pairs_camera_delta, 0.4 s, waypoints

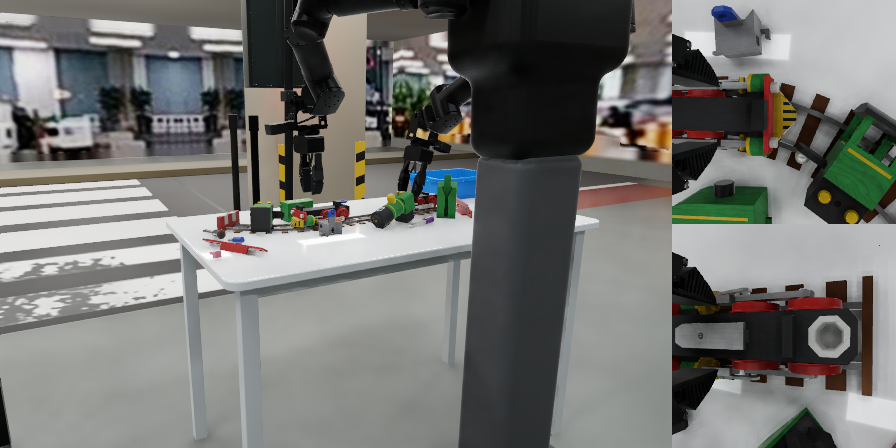R 239 -97 1625, -22 97 9, 55 19 -81, 53. L -74 -97 1419, 2 97 25, -54 -20 82, 45. Camera 344, 0 -97 -23

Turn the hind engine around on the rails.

R: position x=-3 y=+10 z=+1 rotation rx=-0.1 ry=+0.1 rz=+0.2 grip=+1 | L: position x=+0 y=+0 z=+0 rotation rx=-0.1 ry=-0.1 rz=+0.0 grip=+1
